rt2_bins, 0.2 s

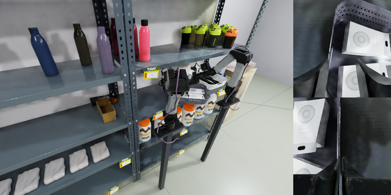R 317 -149 57, 46 79 -40, 79 -57 -23, 4. L 289 99 96, 69 -60 -40, -48 -80 37, 45. Camera -483 745 699, 72 -39 -58, -48 -88 0

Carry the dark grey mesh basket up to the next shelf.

0 128 128 128 128 128 128 255 133 128 126 133 126 126 126
